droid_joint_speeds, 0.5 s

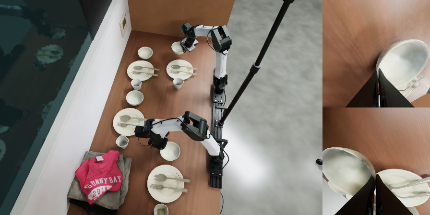R joints -48 105 75 -44 -4 79, 277 -535 88, 23 -16 -96, -78 56 -28, 7. L joints -4 121 85 -69 -4 100, 328 236 40, -25 6 -97, -94 24 25, 6. Camera 255 695 1252, 8 -52 -85, -99 -16 0

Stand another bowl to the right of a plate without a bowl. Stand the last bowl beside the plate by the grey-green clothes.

[-0.02, 0.12, -0.15, 0.22, 0.02, 0.04, 1.00, 0.00, 0.00, 0.00, 0.01, 0.00, 0.00, 1.00]
